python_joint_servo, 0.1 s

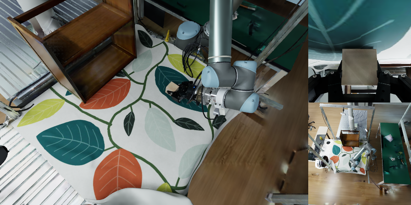R joints 40 -74 110 -81 -129 -31, 311 124 32, 0 -83 -56, 100 0 0, 50. Camera 774 312 756, -41 -26 -87, -61 79 5
arm.servo_j([0.701, -1.291, 1.917, -1.416, -2.248, -0.535])
arm.gripper.move(0.050)

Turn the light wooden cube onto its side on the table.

arm.servo_j([0.701, -1.288, 1.919, -1.418, -2.248, -0.535])
arm.gripper.move(0.075)
